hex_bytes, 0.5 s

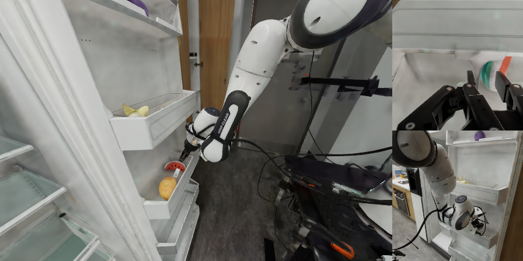R -89 447 548, -43 86 26, -37 10 -92, 32. Camera 521, -1 45 89, 100 3 0

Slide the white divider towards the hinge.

8069227DD7BD80B80BA61
